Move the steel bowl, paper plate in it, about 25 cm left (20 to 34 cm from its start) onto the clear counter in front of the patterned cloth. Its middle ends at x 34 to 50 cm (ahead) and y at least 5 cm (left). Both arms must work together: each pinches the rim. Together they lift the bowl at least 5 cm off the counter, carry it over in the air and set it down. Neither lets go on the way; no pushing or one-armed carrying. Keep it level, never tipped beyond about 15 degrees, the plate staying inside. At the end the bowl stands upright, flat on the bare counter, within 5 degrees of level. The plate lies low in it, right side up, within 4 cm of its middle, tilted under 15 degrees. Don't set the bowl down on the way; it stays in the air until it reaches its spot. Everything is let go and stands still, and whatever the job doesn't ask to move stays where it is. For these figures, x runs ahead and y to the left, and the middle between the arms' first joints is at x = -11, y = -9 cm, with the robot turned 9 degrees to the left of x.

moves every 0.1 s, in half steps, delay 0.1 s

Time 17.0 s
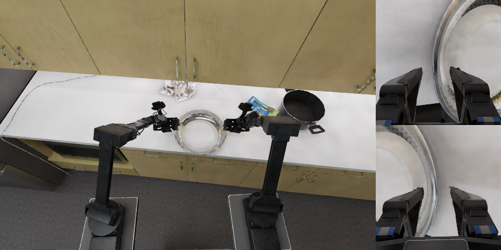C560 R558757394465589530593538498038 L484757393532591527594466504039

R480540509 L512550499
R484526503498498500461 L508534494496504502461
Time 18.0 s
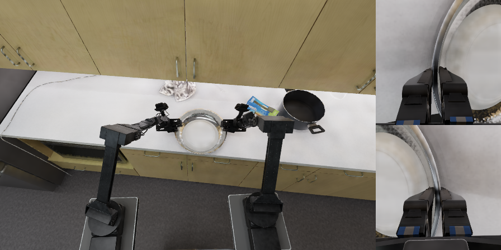C560 R555761396464589530593538499007 L487762394532591527594466502007

R494438496 L494440492
R490416502 L490416498
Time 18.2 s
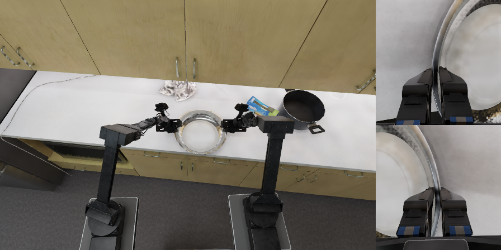C560 R555759395464589528593537498007 L487760392532592524594467503007

R486404507 L486402505
R484426505 L486420505
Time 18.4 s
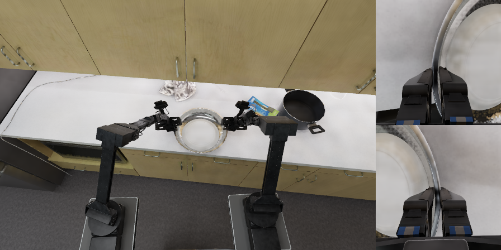C560 R555753395464589528593537498007 L486755393532592524594466503007

R486446505 L488440501
R490468504 L492464500
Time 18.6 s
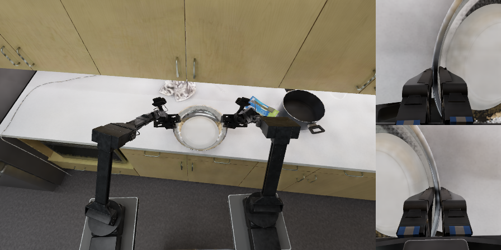C560 R553748396464589528593537498007 L485750393532592525594466503007

R494480504 L494476502
R496484504 L496480500
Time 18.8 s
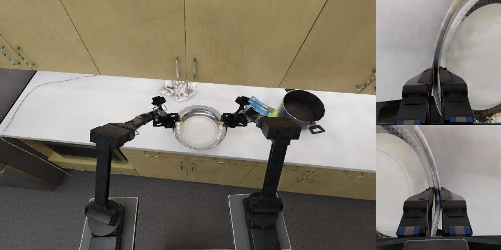C560 R553746396464589528593537499007 L485748393532592524594466503007

R496486502 L496482500
R494488504 L496480502
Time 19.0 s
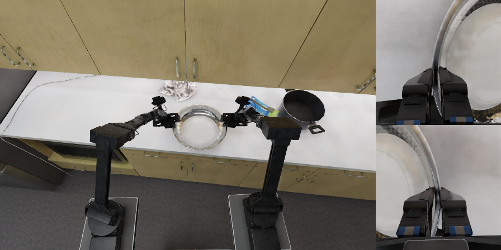C560 R553746396465589528593537499007 L485748393532592524594466503007

R496494502 L496484502
R498496502 L498484502
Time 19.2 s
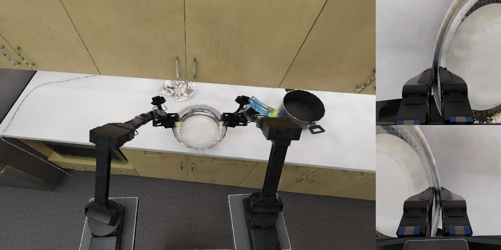C560 R553745396464589528593537499007 L484747393532592525594467503007

L502490500
L502490502
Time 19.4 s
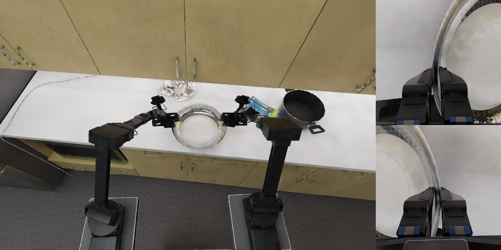C560 R552744396464589529593537499007 L484747393532592525594467503007

L504494500
L502492504
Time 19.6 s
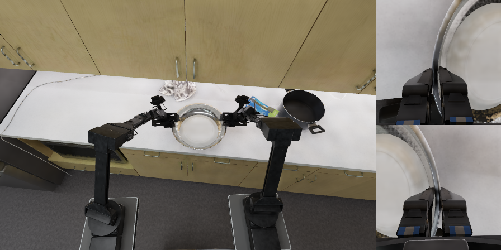C560 R552744396464589529593538499007 L484746393532592525594467503007

L500498502
L500496502
L504496502
hold
R500504498
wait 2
R494502502 L492498504
R484502503 L486498505
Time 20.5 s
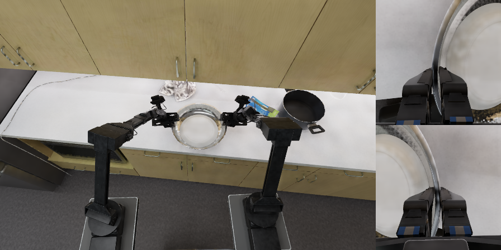C560 R552744396464589529593538499007 L484746393532591525594466503007

R466502508 L466500508
R445502511 L443502513
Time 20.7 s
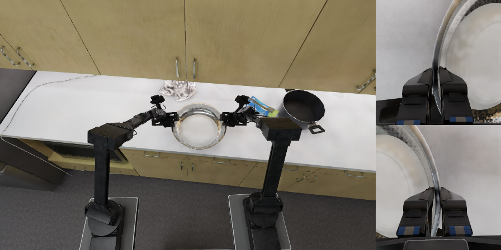C560 R551744396465589529593538497007 L483746393532591525594466502007

R425502518 L425502516
R417504522 L417504516
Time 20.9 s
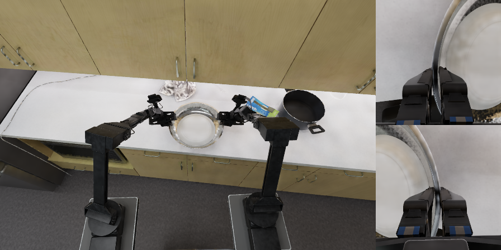C560 R547744397465589530593538497007 L478745395532591526594466501007

R423504516 L425506514
R423506516 L425506514
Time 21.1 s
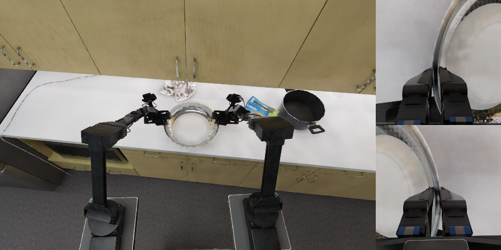C560 R540744399465589530592538497007 L471745396532591526594466501007

R421506518 L421504516
R415504520 L417504518
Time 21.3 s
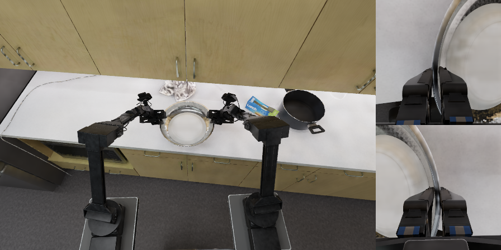C560 R534744400465589529592538497007 L465745397532591525594466501007

R415506522 L419502522
R417504522 L419506522
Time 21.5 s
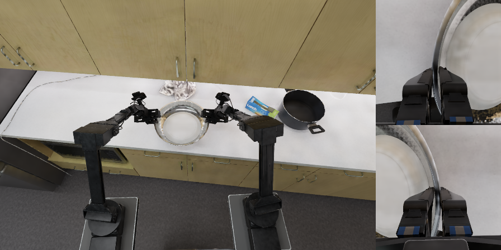C560 R526744402464589529592538497007 L458745399532591526594467502007

R419506520 L421510522
R417506518 L421516520
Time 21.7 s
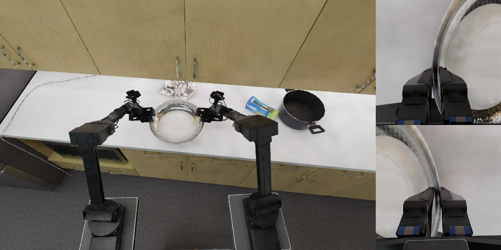C560 R519743404464589530592539496007 L451744401532591526594467501007

R417506518500494496493 L419518518
R417506518500494496493 L417518520
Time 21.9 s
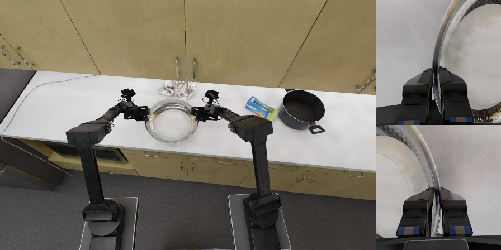C560 R512744405464589530592538496007 L444743403532591526594466501007

R417520516500494498493 L421530518
R421534514500494498493 L423544516
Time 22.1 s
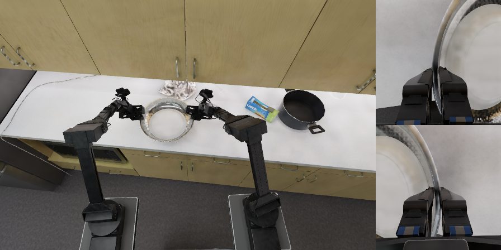C560 R505744407465589529592538496007 L437744404532591526594466501007

R429536513502492498493 L433548513
R452544506502494498493 L456558508
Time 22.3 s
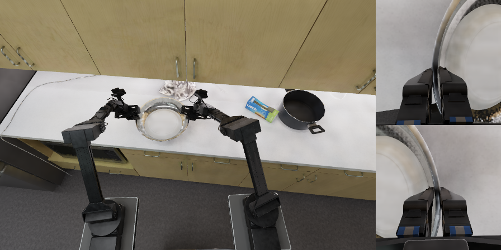C560 R499747408464589529592539495007 L431746406532591526594466501007

R470546503502494496493 L476560505
R484548501500494496493 L486560503
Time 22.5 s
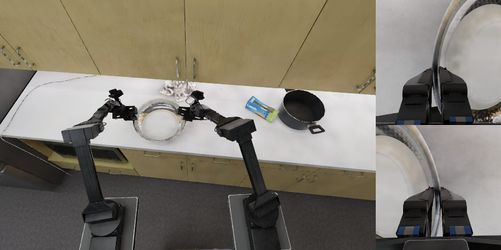C560 R496750409464589529592539496007 L427750406532591526594467501007

R486536501502494498493 L490550504
R488528501502494498493 L494544502
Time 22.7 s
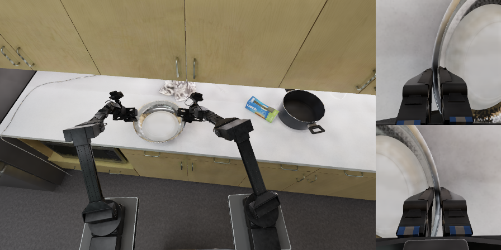C560 R495754409465589529592538496007 L427753406532591526594466501007

R492524500502494498493 L496538502
R492522500502494498493 L494538500
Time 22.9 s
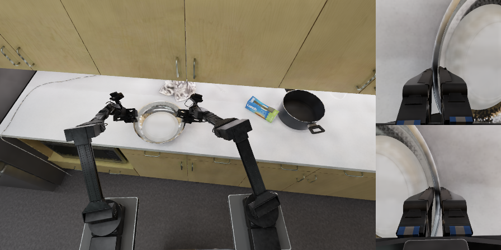C560 R495756409465589529592538495007 L427755407532591526594467501007

R492520500502494498493 L494534500
R492516500502494498493 L494528500
